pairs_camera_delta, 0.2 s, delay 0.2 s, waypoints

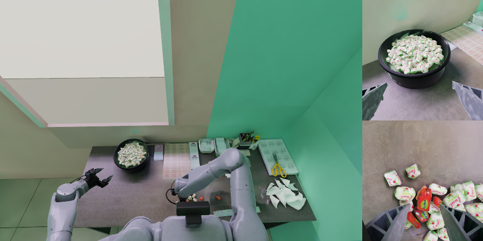R 14 512 1092, -1 63 78, 10 -77 63, 36. L -463 329 1043, 39 -19 90, 87 40 -30, 83. Camera 1220, 1 -63 -77

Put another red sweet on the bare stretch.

R: position x=+1 y=+8 z=+7 rotation rx=-0.1 ry=+0.0 rz=-0.2 grip=-5
